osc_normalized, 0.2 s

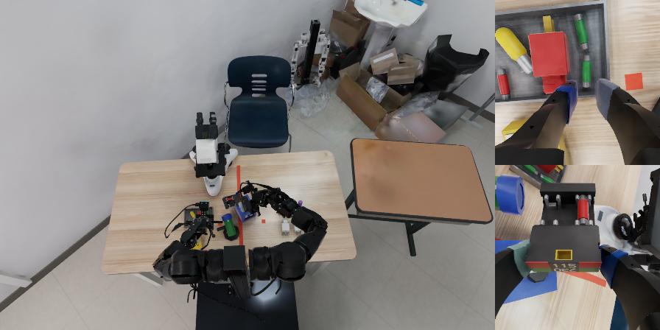R 343 3 174, 25 76 -61, 72 27 64, 54. L 300 167 50, 44 0 -90, -5 -100 -3, 16. Camera -182 -38 1380, 51 0 -86, -4 -100 -2

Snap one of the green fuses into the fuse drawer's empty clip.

[0.000, 0.000, 0.000, 0.000, 0.000, 0.000, 0.75, 0.015, 0.002, -0.033, 0.003, 0.004, 0.000, 0.70]
